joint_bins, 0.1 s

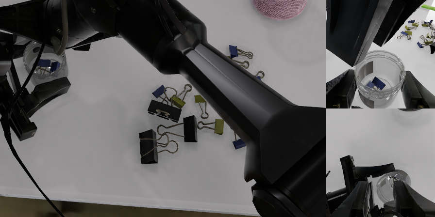R joints 44 128 -114 13 50 34, 365 127 92, 17 44 -88, 19 -89 -41, 28. L joints -2 121 -40 66 -57 -22, 353 126 28, 50 -76 -41, -83 -56 2, 50. Camera 10 1 853, 34 -3 -94, 5 -100 5

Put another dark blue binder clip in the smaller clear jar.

125 123 135 127 129 128 81 128 128 128 128 128 128 124
